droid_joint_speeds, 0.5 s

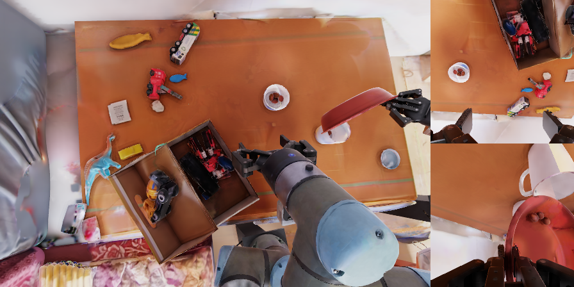R joints 100 -86 138 -196 -57 -18, 452 -24 230, 56 66 -50, -74 67 6, 11. L joints 72 -126 111 -103 -82 -14, 374 446 430, 48 0 -88, 2 100 1, 88. Camera 335 601 964, 10 -11 -99, -19 -98 9

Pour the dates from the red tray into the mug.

[-0.04, 0.29, 0.24, -1.00, 0.06, 0.02, 1.00, 0.00, 0.00, 0.00, 0.00, 0.00, 0.00, 0.00]
